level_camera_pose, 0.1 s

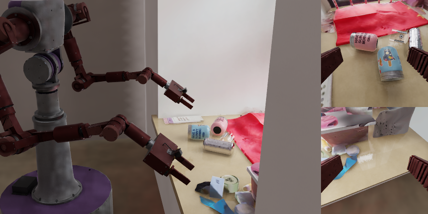R 95 673 1173, 80 58 -17, -21 0 -98, 92. L 170 712 2011, 81 58 -13, -16 1 -99, 92. Base. Camera 902, 0 34 94, 100 0 0
R524668543580558483479500402092 L542678753581558487484501401092 B500500500

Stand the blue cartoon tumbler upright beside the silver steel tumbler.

B509503495
